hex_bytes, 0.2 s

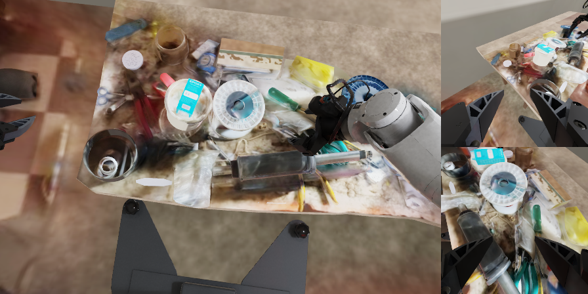R 194 863 308, -47 84 28, 54 2 84, 80. L -413 763 309, 54 67 51, 68 1 -74, 59. Camera 977, 0 96 29, 100 0 0

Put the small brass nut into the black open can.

9387DD8A583C7B47760008008008008008008003EC
